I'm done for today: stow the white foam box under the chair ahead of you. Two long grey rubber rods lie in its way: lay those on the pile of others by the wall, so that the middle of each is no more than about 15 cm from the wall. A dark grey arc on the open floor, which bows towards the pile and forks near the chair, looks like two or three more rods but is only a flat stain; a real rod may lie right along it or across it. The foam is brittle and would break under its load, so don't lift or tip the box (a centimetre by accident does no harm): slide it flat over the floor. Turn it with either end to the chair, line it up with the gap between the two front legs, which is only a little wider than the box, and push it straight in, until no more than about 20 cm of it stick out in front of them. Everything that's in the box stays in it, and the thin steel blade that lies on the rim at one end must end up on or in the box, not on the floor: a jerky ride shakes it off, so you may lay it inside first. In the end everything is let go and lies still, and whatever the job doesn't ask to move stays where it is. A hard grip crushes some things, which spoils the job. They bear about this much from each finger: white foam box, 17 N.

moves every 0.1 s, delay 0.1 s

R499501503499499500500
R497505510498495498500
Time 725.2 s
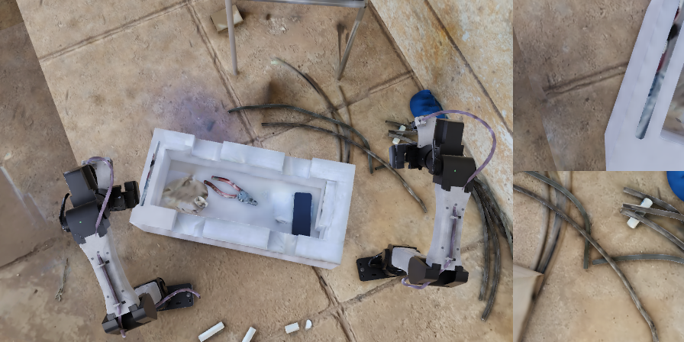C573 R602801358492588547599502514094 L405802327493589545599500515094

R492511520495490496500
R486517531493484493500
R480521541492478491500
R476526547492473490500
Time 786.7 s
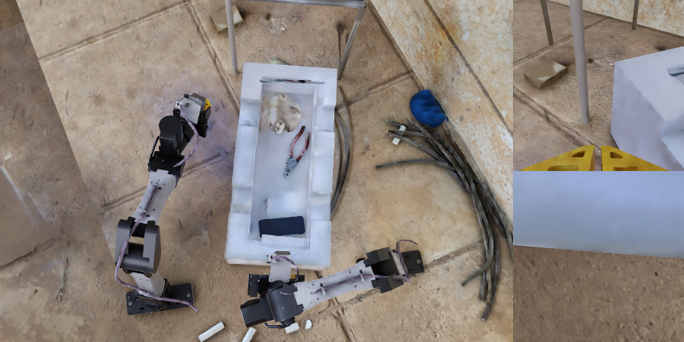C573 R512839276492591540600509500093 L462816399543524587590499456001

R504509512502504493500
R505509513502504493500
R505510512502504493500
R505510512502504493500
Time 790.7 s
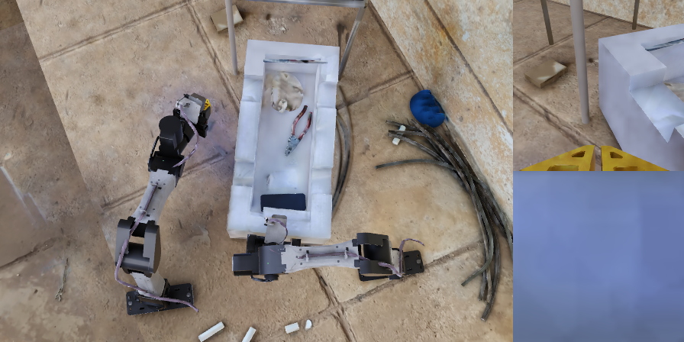C573 R512849305504588547600500491093 L462816399543524587590499456002

R514492552513498497500
R514492551513498497500
R514492550513498497500
R514491550512498496500
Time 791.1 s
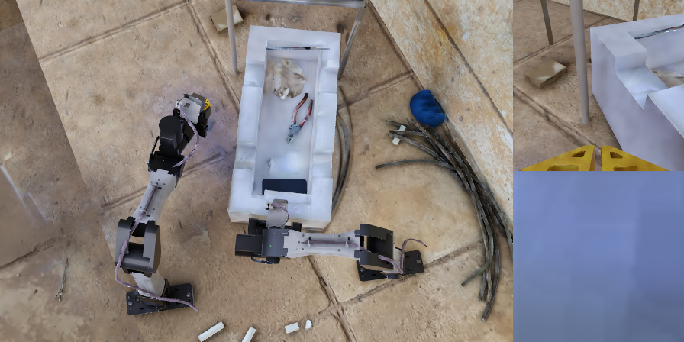C573 R513849318504585552600501491093 L462816399543524587590499456002

R515492549512498496500
R515492549512499496500
R516492548512499495500
R516493548512499495500
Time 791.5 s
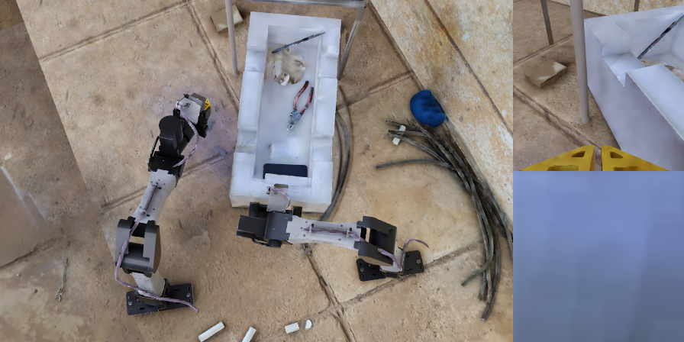C573 R513850330504582558600502491093 L462816399543524587590499456002

R515494547512499495500
R516494545512498494500
R516495545511499494500
R517496544510499493500
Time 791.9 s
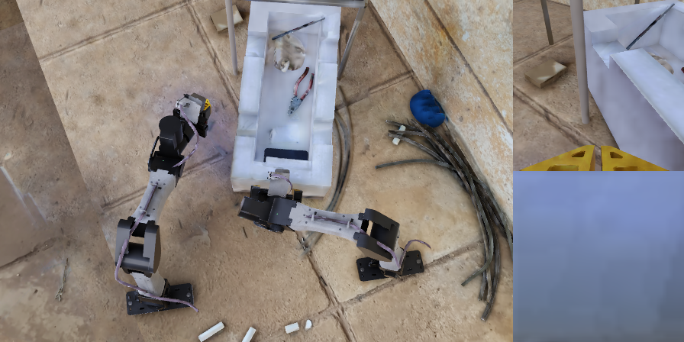C573 R513849343503577564600503492093 L462816399543524587590499456002

R518498545510499493500
R517500544509499492500
R517502542509499491500
R516504541508499492500
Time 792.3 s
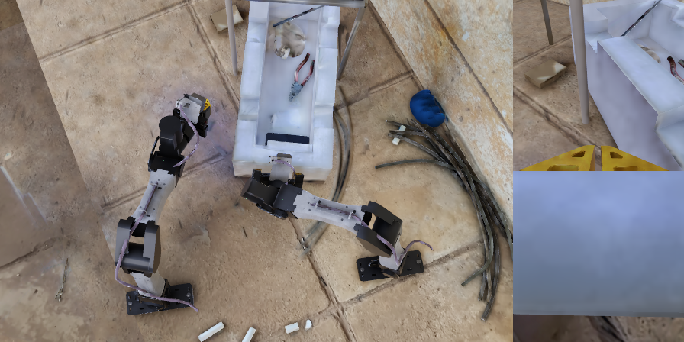C573 R514848356502572569600505492093 L462816399543524587590499456002

R516505540508499491500
R516506537507500491500
R515507527505500491500
R515508524503500492500
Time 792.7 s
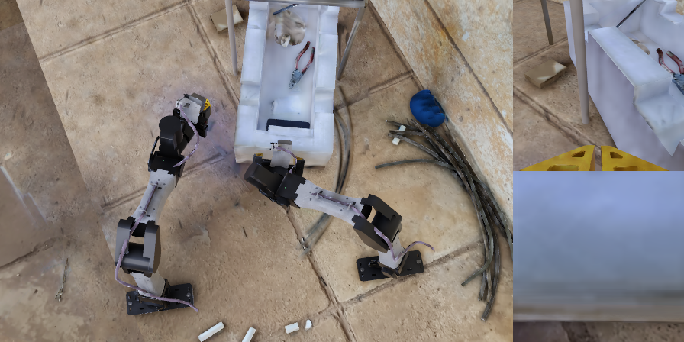C573 R515847367503567575600504493093 L462816399543524587590499456002

R512507523503500494500
R512508524503501495500
R512507519502501495500
R510506516502501496500
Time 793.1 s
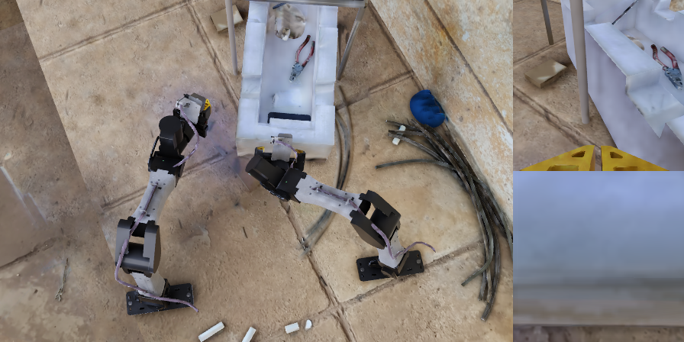C573 R516848373504564577600502493094 L462816399543524587590499456002

R509506516502501496500
R509507517501501497500
R510507516501501497500
R509506516
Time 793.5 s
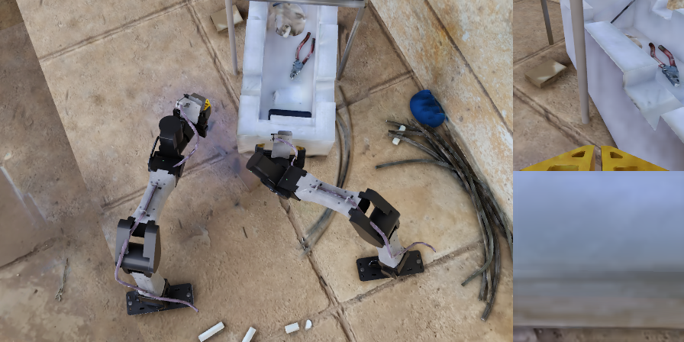C573 R516848375505562578600500494094 L462816399543524587590499456002

R509506516
R507506512
R506505511
R506505509
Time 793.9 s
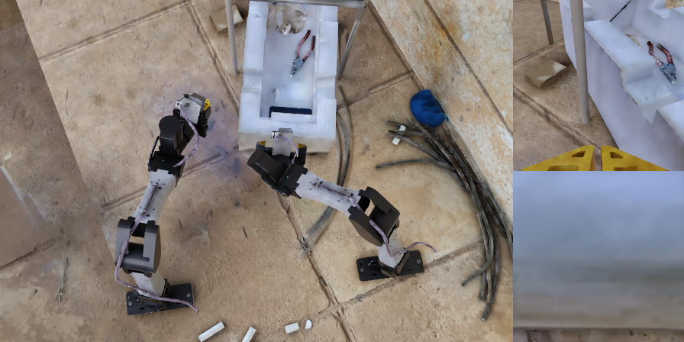C573 R517848377505562578600499494094 L462816399543524587590499456002

R506505509
R506505509
R506505509
R505505507
R504505506
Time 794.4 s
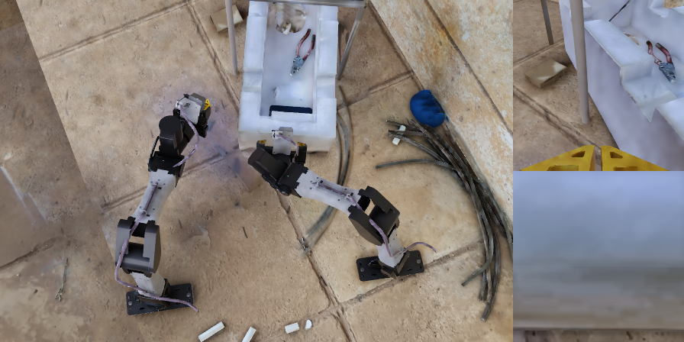C573 R518848378505562579600499494094 L462816399543524587590499456002

R504505504
R503504503
R503504502
R503503502
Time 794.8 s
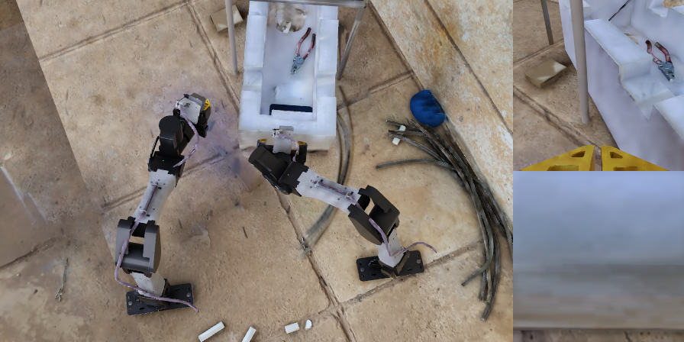C573 R518849379506562578600499494094 L462816399543524587590499456002

R503503501
R503503501
R502503501
R502503501
R502503501
R503503501
R502503501
R502503501
R502503501
R503503502
R503503503501501499500
R503503506
R503503508
R504503511502501499500
R504502514
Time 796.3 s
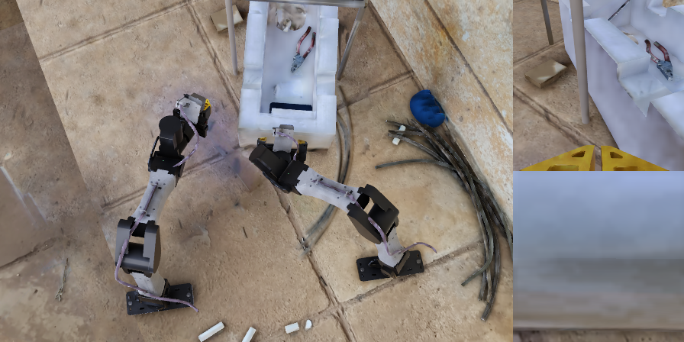C573 R518849381506561579600499493094 L462816399543524587590499456002

R504502517503500498500
R504499518503500498500
R504498520503500498500
R503498521503500498500
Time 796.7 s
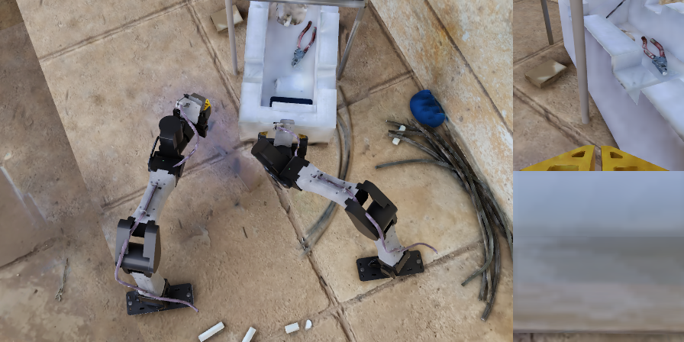C573 R519850387506559580600500493094 L462816399543524587590499456002

R502498522504500499500
R502498522504500499500
R502497522504500498500
R501495521503500499500
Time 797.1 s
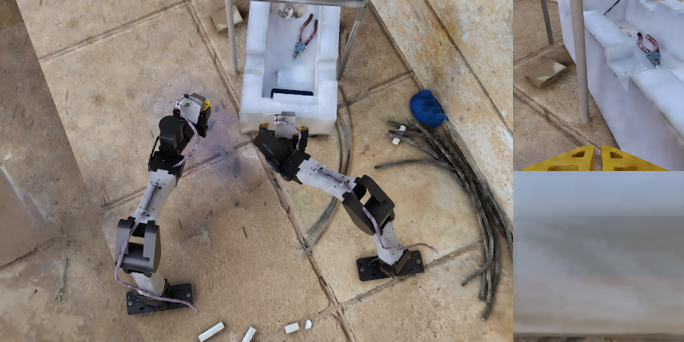C573 R519851394506556582600499493094 L462816399543524587590499456002

R501495515503500499500
R500494512503499500500
R499495510
R499495510502499500500
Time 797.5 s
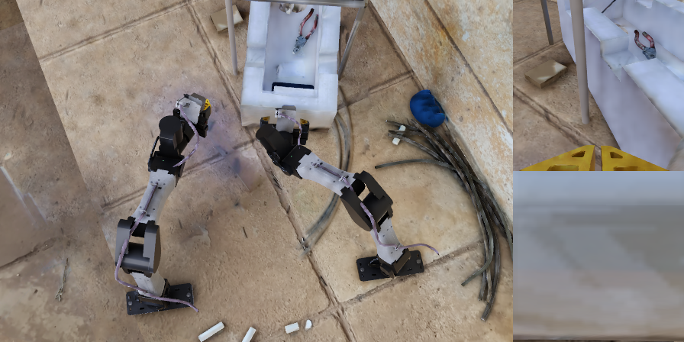C573 R520851399507554584600499492094 L462816399543524587590499456002

R498495508
R497496508502499500500
R497496508
R497496507
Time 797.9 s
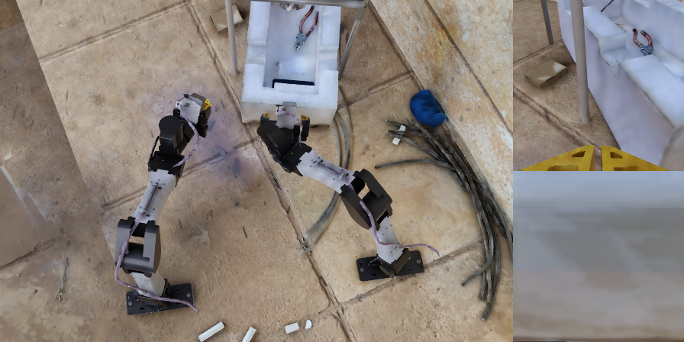C573 R521851402507553585600498492094 L462816399543524587590499456002

R497497506
R497497505
R497497504
R496497502
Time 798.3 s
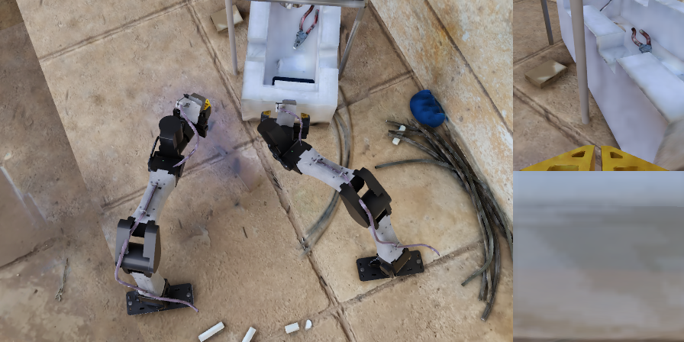C573 R521851404508552585600498492094 L462816399543524587590499456002

R496497501
R496496501
R496496500
R496497500
R496497500
R496497500
R496497500
R496497500
R496497499
R496497499
R497497499
R497497499
R497497499
R497497499
R497498499
R497498499
R497497499
R497498499
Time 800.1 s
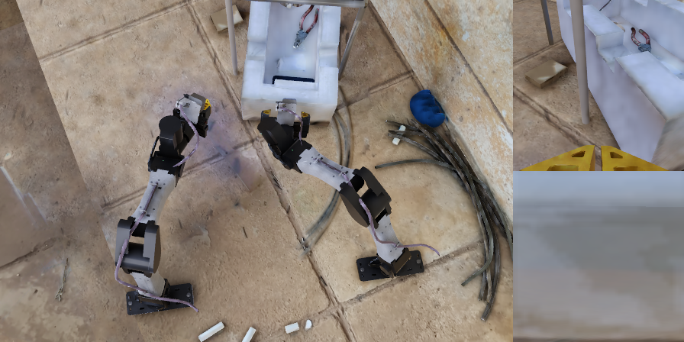C573 R521851405508552585600498492094 L462816399543524587590499456002

R498498499
R499498499
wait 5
R499497496
R499495493
R500489485
R500484476
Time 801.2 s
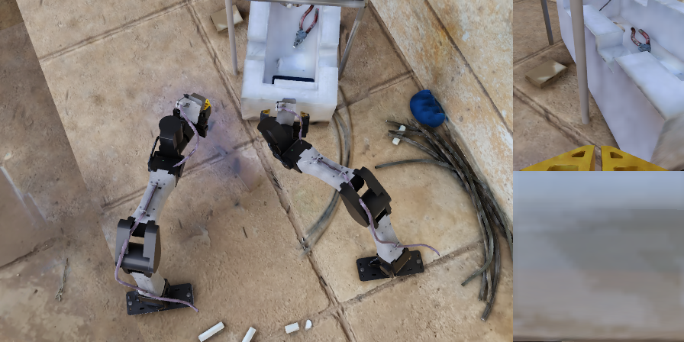C573 R520851405507553585600498493094 L462816399543524587590499456002

R499476465
R501471458
R504474459502503500500
R507480462502503499500
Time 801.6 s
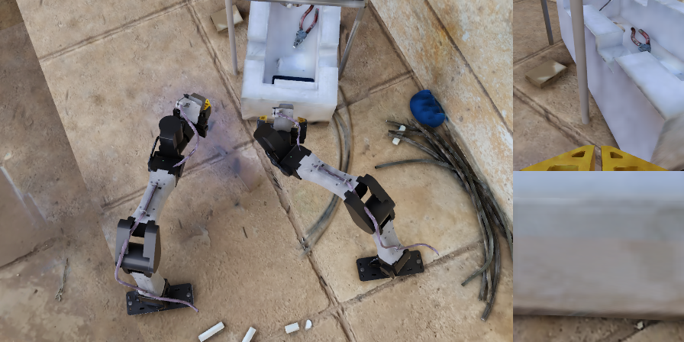C573 R517843396504553585600500495094 L462816399543524587590499456002

R510489471501504498500
R512495477501504497500
R512499484501503498500
R512501488500503497500
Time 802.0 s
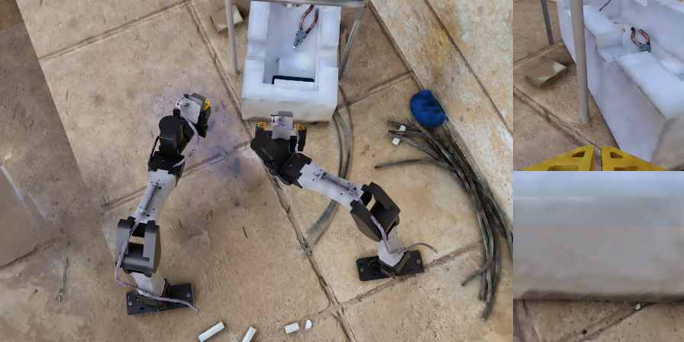C573 R517839389504552586600501494094 L462816399543524587590499456002

R511501490500502497500
R510501491500502498500
R509500491
R509500491
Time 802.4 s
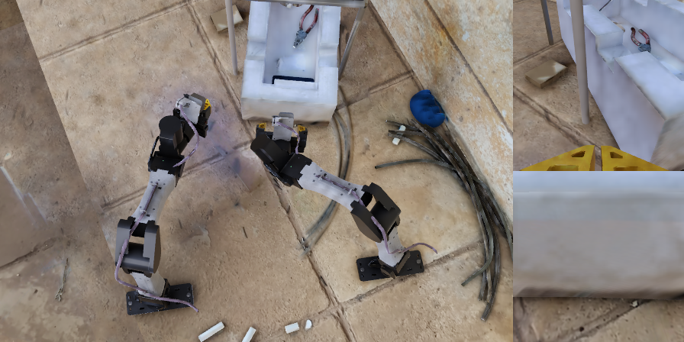C573 R517839389505552585600500494094 L462816399543524587590499456002

R507500493
R505500495
R503501497
R502502498
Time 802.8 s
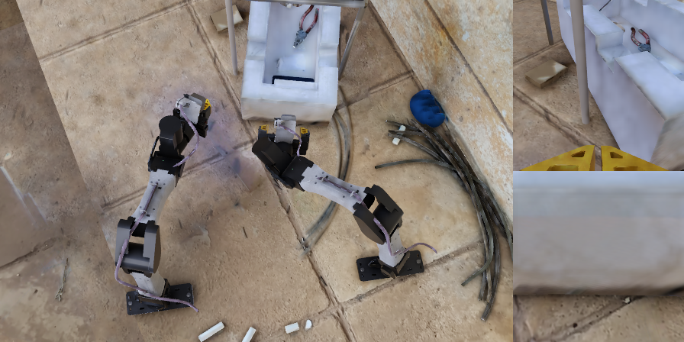C573 R519838387507551586600499492094 L462816399543524587590499456002

hold
hold
hold
hold
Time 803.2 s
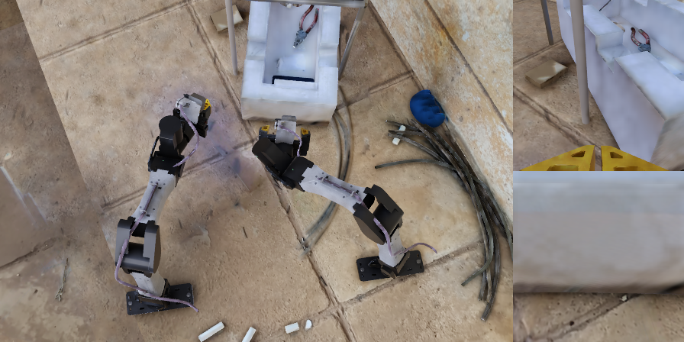C573 R520839386508551585600499492094 L462816399543524587590499456002

L500500500500500500540
L500500500500500500540
L499500500500500500540
L499501500500500500540
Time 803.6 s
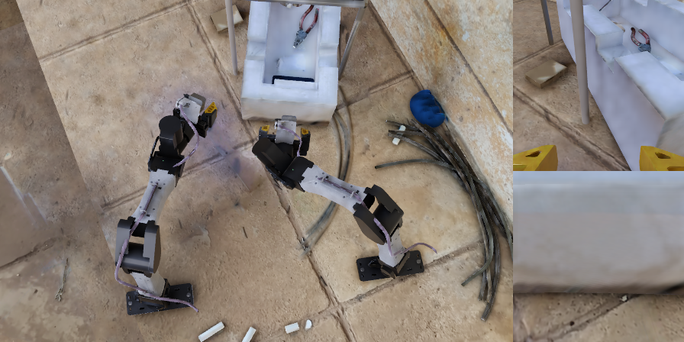C573 R520839386507551585600499492094 L462816399543524587590499456047

L500500500500500500540
L500501500500500500521
L499500500500500500506
hold
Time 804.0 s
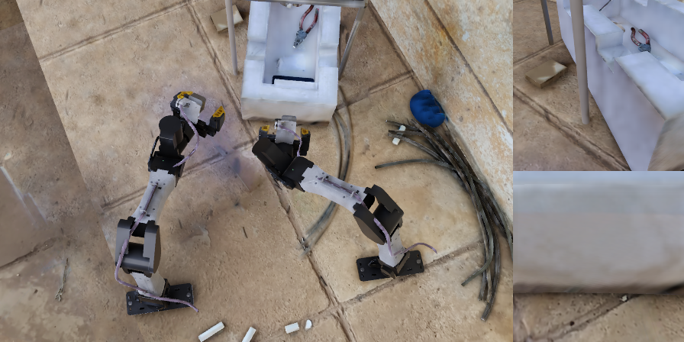C573 R520839386507551585600499492094 L462816399543524587590499456092

hold
hold
hold
hold
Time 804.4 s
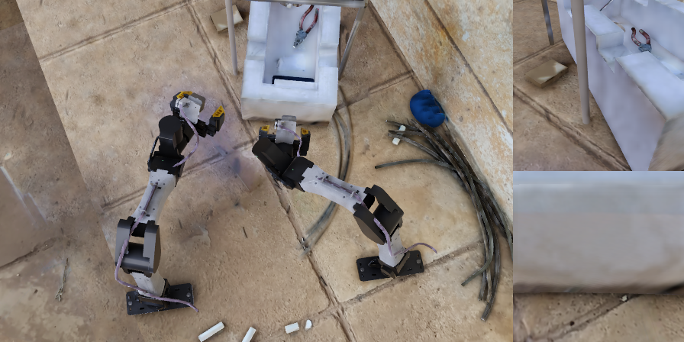C573 R520839386507551585600499492094 L461816399543524587590499456093

hold
hold
hold
hold
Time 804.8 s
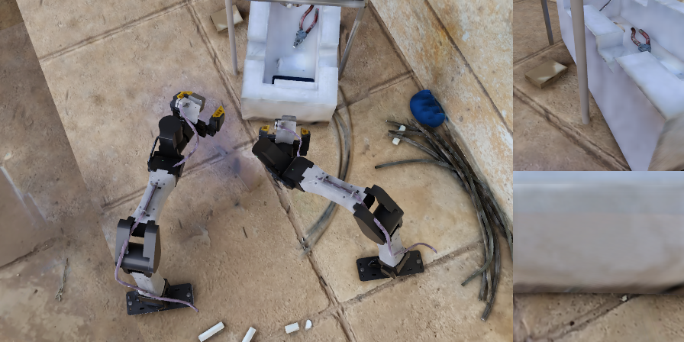C573 R520839386507551585600499492094 L461816399543524587590499456093

hold
hold
hold
hold
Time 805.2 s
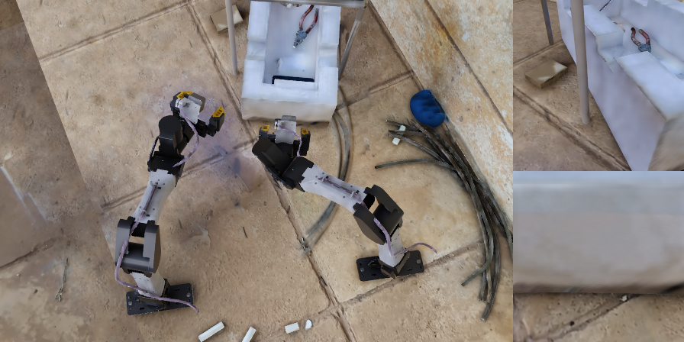C573 R520839386507551585600499492094 L461816399543524587590499456093

done
